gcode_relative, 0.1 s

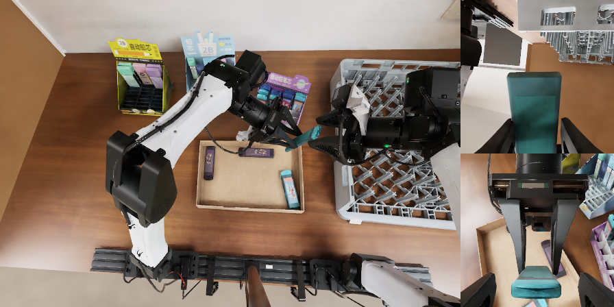R 280 -127 279, 26 82 -51, 92 -36 -11, 60. L 289 -83 221, -38 -82 -42, 92 -37 -11, 30. Camera 40 10 750, 37 9 -93, 5 -100 -7

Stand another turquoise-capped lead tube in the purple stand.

T1 G91 G1 X0.0 Y0.0 Z0.0 A0.0 B0.0 C0.0 S57.0
T2 G91 G1 X0.0 Y0.0 Z0.0 A0.0 B0.0 C0.0 S18.8
